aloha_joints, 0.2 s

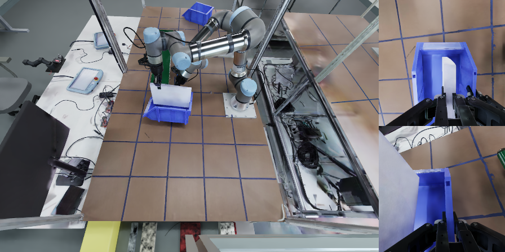R joints 141 -37 51 -135 -108 55, 548 390 160, 52 20 -83, -8 -96 -27, 14. L joints -72 -105 -80 -83 96 24, 613 462 298, 1 11 -99, -8 -99 -11, 13. Camera 446 1133 1019, -3 -48 -88, -100 -1 4
[-1.262, -1.826, -1.391, -1.440, 1.677, 0.413, 0.14, 2.465, -0.640, 0.895, -2.362, -1.879, 0.960, 0.16]

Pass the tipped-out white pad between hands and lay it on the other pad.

[-1.230, -1.833, -1.343, -1.490, 1.643, 0.444, 0.00, 2.485, -0.571, 0.763, -2.194, -1.951, 0.947, 0.00]
